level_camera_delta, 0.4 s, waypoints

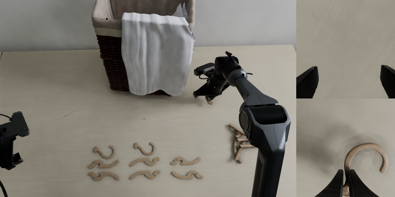R 258 819 453, 0 100 -1, 94 0 35, 7. L -424 731 207, -2 100 2, 54 2 -84, 79. Camera 855, 1 88 48, 100 -1 0

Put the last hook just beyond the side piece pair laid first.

R500476502502500500493 L500500500500500500501
